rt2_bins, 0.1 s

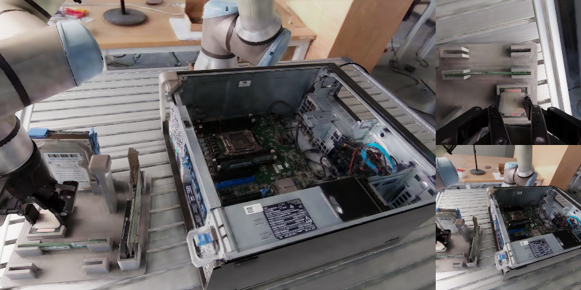R 440 -463 30, -1 0 -100, -23 -97 0, 42. Camera 740 -303 492, -63 30 -72, 31 94 12

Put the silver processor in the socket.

0 128 128 131 128 128 128 164
